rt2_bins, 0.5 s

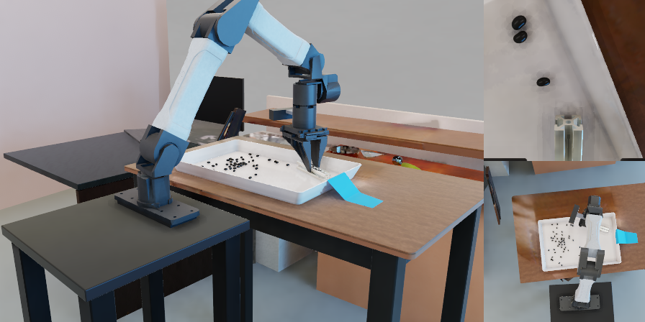R 378 -112 23, 1 -1 -100, 93 -37 1, 17. Camera -488 -714 336, 69 67 -28, 69 -72 0

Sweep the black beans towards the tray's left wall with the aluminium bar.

0 132 157 134 130 124 84 255
